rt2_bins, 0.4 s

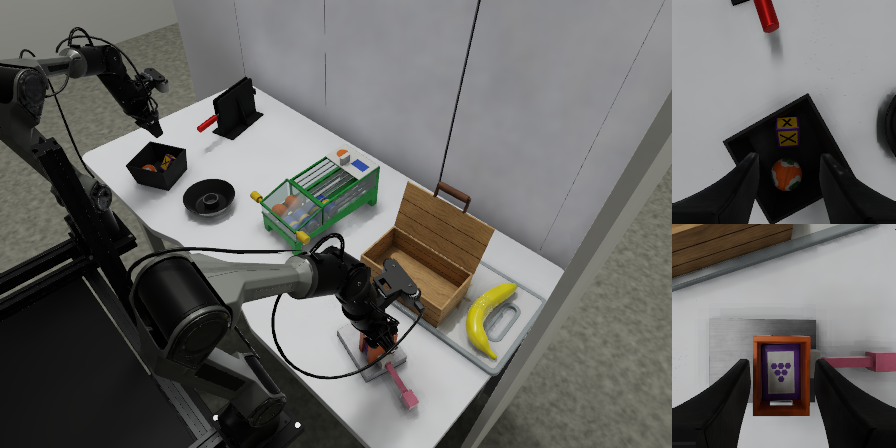R 240 -347 104, 38 -11 -92, -26 -96 0, 43. L 231 422 152, 28 -1 -96, -3 -100 0, 43. Camera -122 -603 836, 48 49 -73, 72 -70 0

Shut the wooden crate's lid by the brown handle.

0 129 127 145 128 128 128 144 128 128 128 128 128 128 145
